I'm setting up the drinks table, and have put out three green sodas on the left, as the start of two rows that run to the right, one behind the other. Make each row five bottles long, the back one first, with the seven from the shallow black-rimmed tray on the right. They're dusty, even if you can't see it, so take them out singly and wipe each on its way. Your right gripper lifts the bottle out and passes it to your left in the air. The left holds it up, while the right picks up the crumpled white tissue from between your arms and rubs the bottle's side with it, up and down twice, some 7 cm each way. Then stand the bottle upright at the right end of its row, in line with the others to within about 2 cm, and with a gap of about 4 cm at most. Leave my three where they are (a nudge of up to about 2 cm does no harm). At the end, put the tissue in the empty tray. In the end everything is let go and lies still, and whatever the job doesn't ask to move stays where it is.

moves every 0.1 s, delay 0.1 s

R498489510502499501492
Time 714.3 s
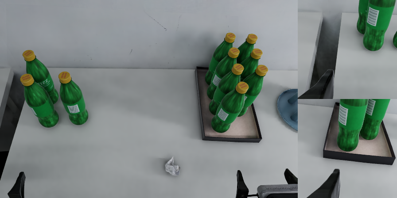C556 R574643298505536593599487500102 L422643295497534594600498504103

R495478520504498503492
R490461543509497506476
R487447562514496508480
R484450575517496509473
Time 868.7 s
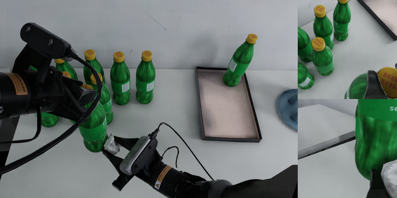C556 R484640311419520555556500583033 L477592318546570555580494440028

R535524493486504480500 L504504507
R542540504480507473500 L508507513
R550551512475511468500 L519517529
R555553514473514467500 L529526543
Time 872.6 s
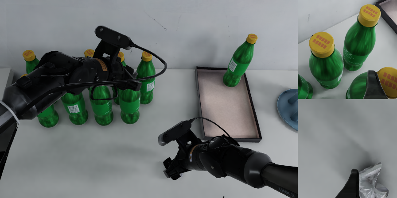C556 R528666316477591534583500556069 L494621353543570557583494445028

R521474579523517512495 L499515503
R529472575523517511494 L500511502500499499514
R534470572523517509500 L500509503500499499512
R540468567523516508495 L500506502500499500524
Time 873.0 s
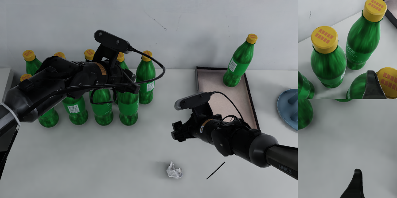C556 R537657344476574563594500535062 L494618355545564562583495445038

R545466563524516507500 L498521497494500503515
R551465557524516506500 L492535486488500508508
R554464553524516505500 L487536478486501510500
R559462547524515504495 L479526466484500512500
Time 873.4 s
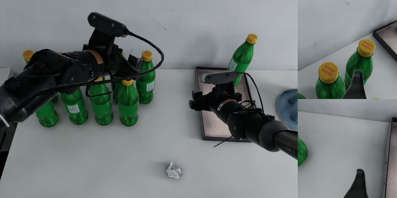C556 R551647362484557580598500519059 L495608356548557567583495445053

R562461542524515503495 L473520457483500514500
R563461535524515501495 L474526461483499514500
R562461529523514500500 L480533469483499513500
R549469519518510499500 L489543480484499512500
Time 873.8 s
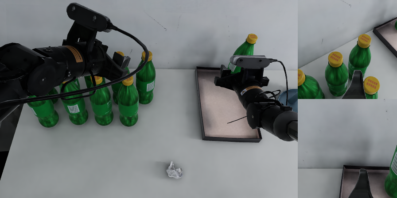C556 R571636375499535594600501501053 L487598346545558567584499445053

R537477513514508499500 L494550487484500511500
R520488507508504500500 L496552491484500510500
R508495504505501500500 L497552492484500509500
R503498502 L497552492484500509500
